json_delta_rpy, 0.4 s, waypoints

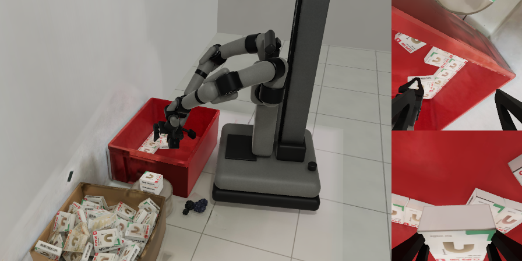R 450 -81 122, 31 -6 -95, -11 99 -10, 56. L 431 154 307, 40 -18 -90, 86 43 30, 85. Camera 93 1577 1354, 11 -82 -56, -99 -13 0

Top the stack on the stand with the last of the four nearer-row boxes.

{"right": {"position": {"x": -1.4, "y": 29.2, "z": 42.1}, "rotation": {"roll": -6.0, "pitch": -1.1, "yaw": 25.8}, "grip": 0.49}, "left": {"position": {"x": -5.6, "y": -38.0, "z": 4.9}, "rotation": {"roll": 1.2, "pitch": -3.2, "yaw": -11.9}, "grip": 0.95}}
